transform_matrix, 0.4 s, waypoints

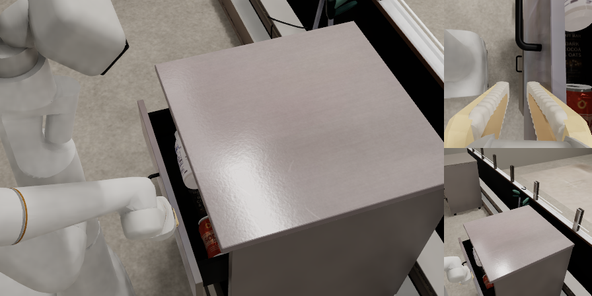R 220 -98 -152, 17 40 -90, 99 -5 16, 21. Camera 111 -797 1018, 22 58 -78, 93 -36 0
matrix: -0.021 0.986 0.165 0.220 0.917 -0.047 0.397 -0.098 0.399 0.159 -0.903 -0.152; gripper: 0.021

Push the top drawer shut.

matrix: -0.041 0.976 0.212 0.248 0.917 -0.047 0.396 -0.097 0.397 0.210 -0.893 -0.150
